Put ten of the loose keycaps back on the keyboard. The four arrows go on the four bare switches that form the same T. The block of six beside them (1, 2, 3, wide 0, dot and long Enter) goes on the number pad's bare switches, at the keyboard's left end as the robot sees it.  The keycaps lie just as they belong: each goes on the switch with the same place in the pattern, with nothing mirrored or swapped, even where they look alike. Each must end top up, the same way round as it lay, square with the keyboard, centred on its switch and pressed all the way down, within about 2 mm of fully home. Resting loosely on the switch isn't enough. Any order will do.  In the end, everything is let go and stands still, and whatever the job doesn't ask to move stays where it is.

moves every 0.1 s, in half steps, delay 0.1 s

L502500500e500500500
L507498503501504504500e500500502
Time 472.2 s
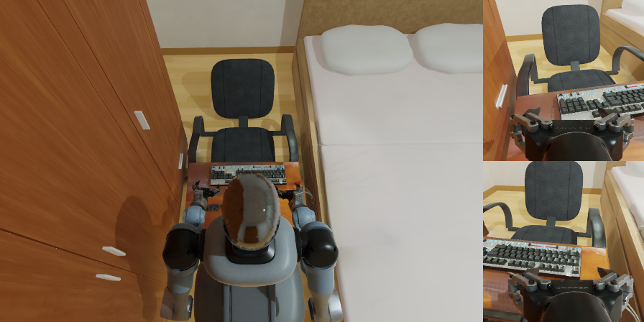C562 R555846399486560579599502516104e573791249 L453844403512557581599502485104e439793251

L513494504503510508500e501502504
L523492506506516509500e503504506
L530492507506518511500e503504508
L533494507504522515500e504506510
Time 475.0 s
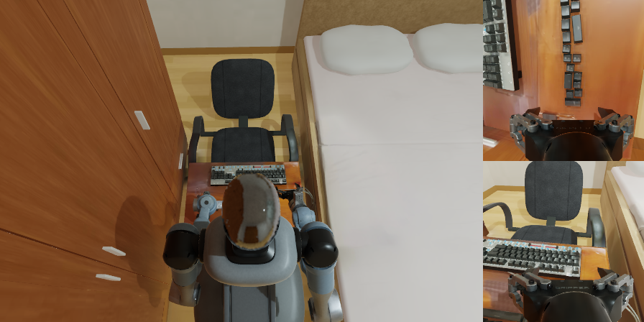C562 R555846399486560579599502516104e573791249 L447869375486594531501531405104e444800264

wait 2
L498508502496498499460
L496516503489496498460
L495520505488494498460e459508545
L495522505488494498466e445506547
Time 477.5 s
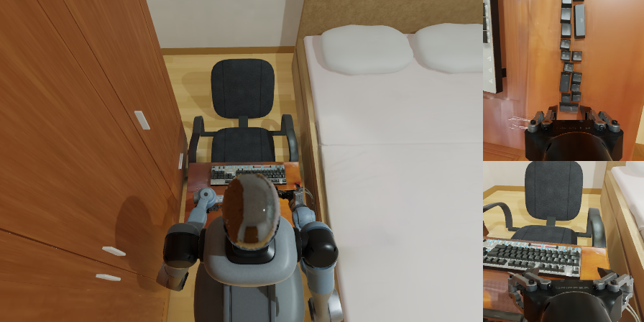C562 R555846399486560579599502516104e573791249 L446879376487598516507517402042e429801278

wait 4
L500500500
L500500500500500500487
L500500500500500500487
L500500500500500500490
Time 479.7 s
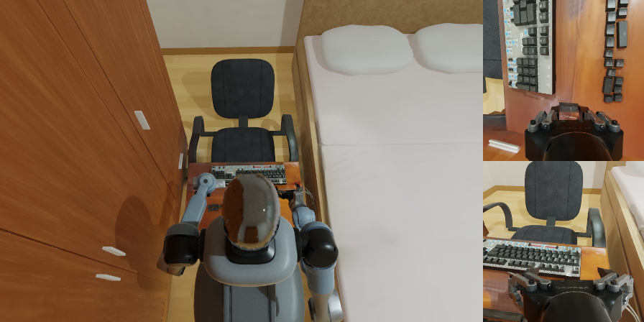C562 R555846399486560579599502516104e573791249 L449863398490596527503528404034e428802293

L504490548
L506498548496502499500e491490560
L507506558492504499500e492484576
L500502579494504501500
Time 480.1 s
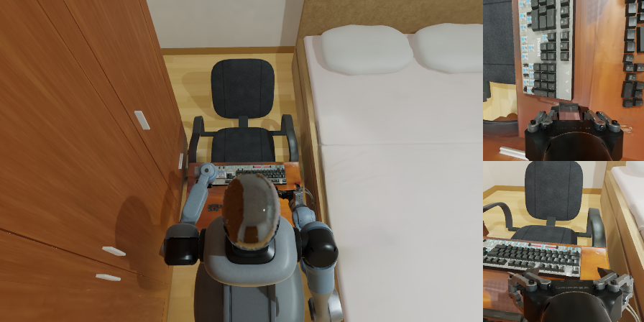C562 R555846399486560579599502516104e573791249 L451862411491597525501525403034e429801308

L502502548
L503508544492500501500
L506516554488500502500e501470585
L508512564488500500500e499462595
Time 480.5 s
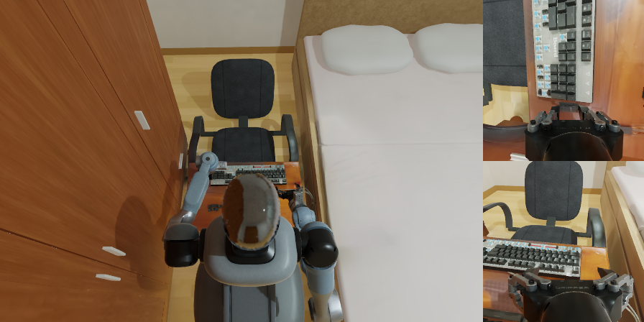C562 R555846399486560579599502516104e573791249 L452864420492598520500520402034e430798320

L494510550490500504500
L496512537488500504500
L505514530486500502500
L502510524488498502500e499464561
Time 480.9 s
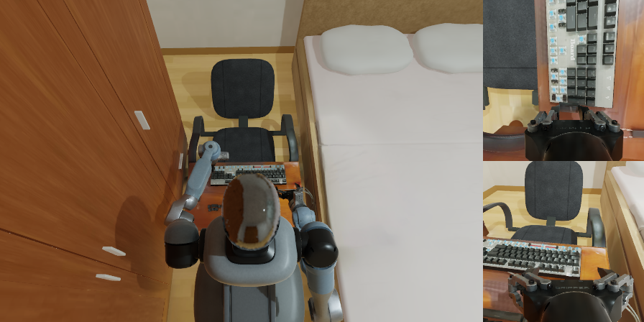C562 R555846399486560579599502516104e573791249 L453866429491599513500513401034e432792334

L499508518490498502500e490464550
L489506518493500505500
L495506517494500503500
L502506514494500501500
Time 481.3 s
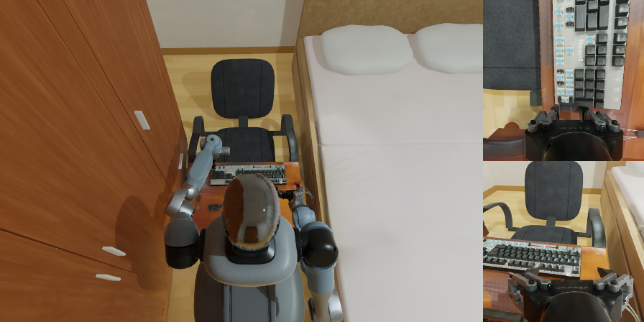C562 R555846399486560579599502516104e573791249 L453868433490599506501506400034e433786344

L502506514494500501500e500470536
L500504514494498501500e496466539
L488500512
L491500506
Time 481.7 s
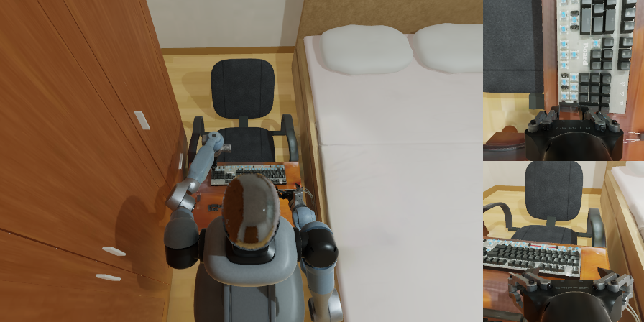C562 R555846399486560579599502516104e573791249 L454869435490599502501502400034e434782349

hold
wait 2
L504500499
L508500497
L508502497
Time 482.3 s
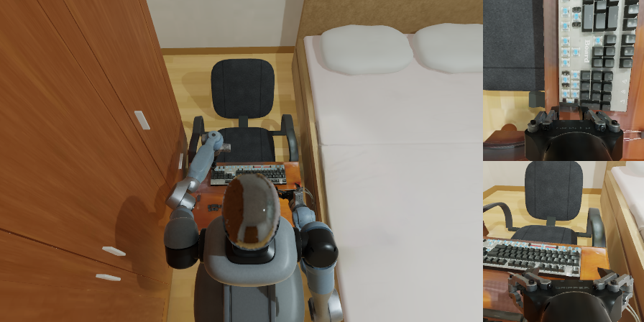C562 R555846399486560579599502516104e573791249 L454870436489599502502502400034e433781350

L504502497e487490508
Le483486509
L488500504
L494502501
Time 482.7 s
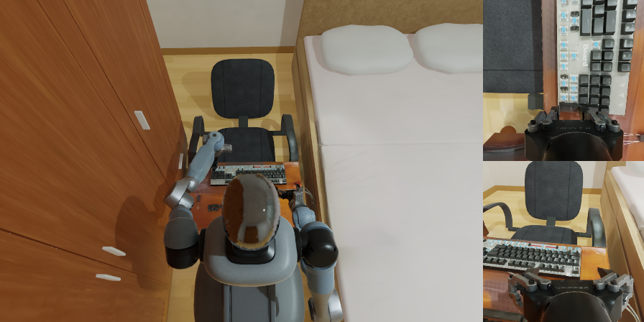C562 R555846399486560579599502516104e573791249 L455870435489599502501502400034e432780351

L496506499
L499508496
L500508498e489488508
L502510498e487486510
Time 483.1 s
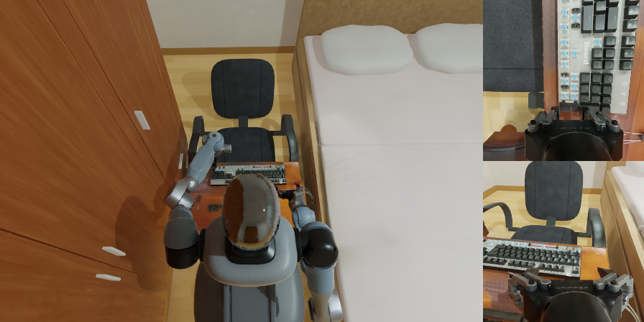C562 R555846399486560579599502516104e573791249 L456871435490600502502502400034e432780351

L492508499
L491510497
L493512493
L494512491
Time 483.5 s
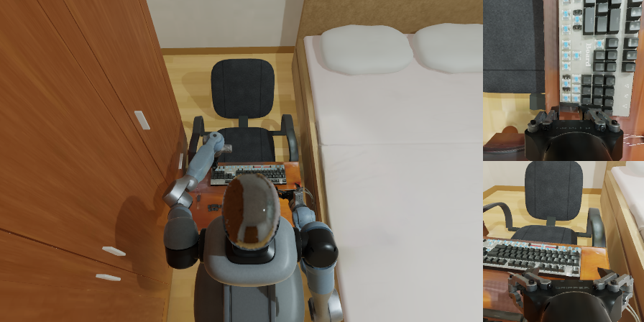C562 R555846399486560579599502516104e573791249 L455871436489599503501503400034e431779352

L496510488e494494503
L496510488e494494503
L492510489
L494510489
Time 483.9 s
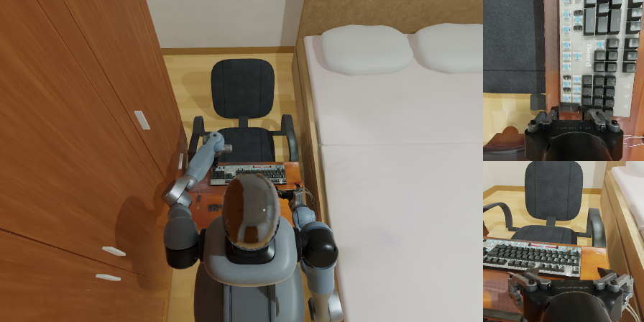C562 R555846399486560579599502516104e573791249 L455871436490599503501503400034e430778352

L494510489
L494510489
L494510489
L494506489e498500500
L493496491e496498501
L493492491e494498501
L495494497e496496501
L498496500
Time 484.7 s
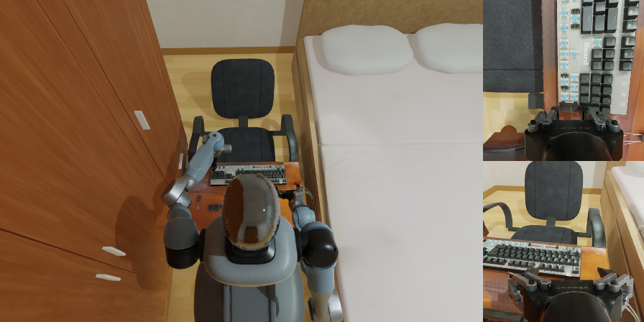C562 R555846399486560579599502516104e573791249 L454871435489599502501502400034e430778352

hold
hold
hold
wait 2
L498506498e502500500
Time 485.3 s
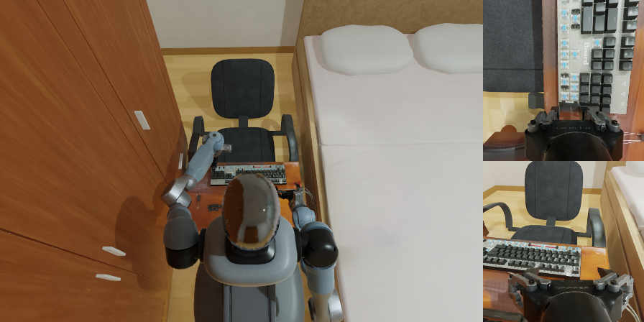C562 R555846399486560579599502516104e573791249 L454870435489599502501502400034e429778352

L499516496e506504499
L499520496e508504499
L501514496e506504499
L500508498
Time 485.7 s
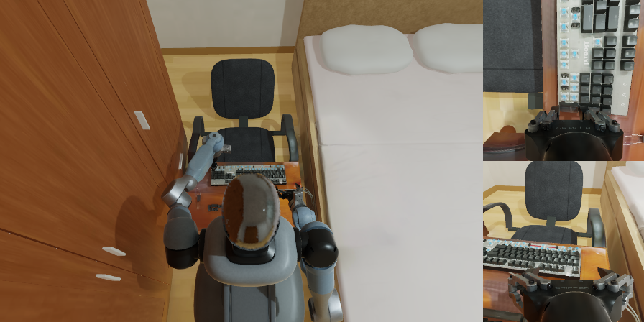C562 R555846399486560579599502516104e573791249 L454872435489599502501502400034e430778352

hold
hold
hold
L500502498e502500500
L500504498e502500500
L500504498e502500502
L500504498e502500502
L500504498
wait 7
L500502500
L500500502
L500500502500500500514
hold
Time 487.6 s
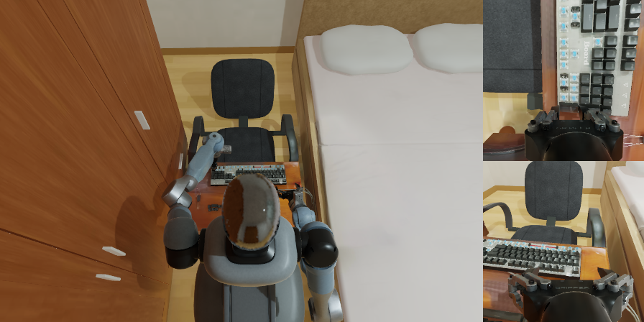C562 R555846399486560579599502516104e573791249 L454873435489599502502502400035e430778352

hold
L501500496498500500493
L501502496498500500491
L502502498498500500493
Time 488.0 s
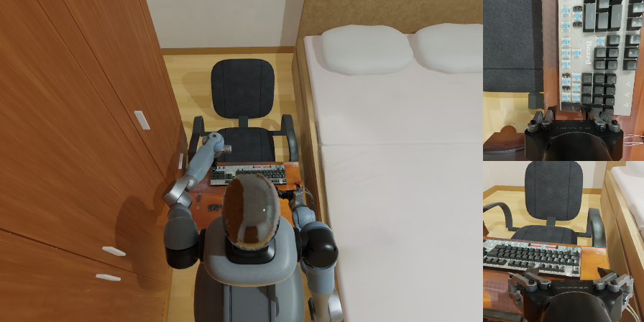C562 R555846399486560579599502516104e573791249 L454873435489599501502502400039e430778352

hold
hold
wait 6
L500490502e494500499
L500476500e488498498
